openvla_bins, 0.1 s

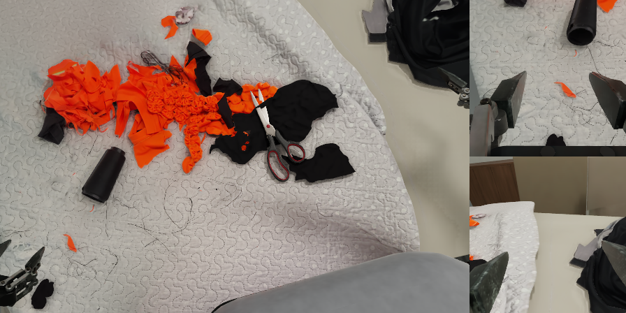R 407 -181 782, -56 -66 51, 82 -54 20, 88. L -367 159 744, 12 -44 89, 98 18 -4, 61. Camera 897, 0 -32 -95

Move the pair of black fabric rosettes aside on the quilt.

128 128 128 128 128 128 255 128 138 132 119 127 131 175
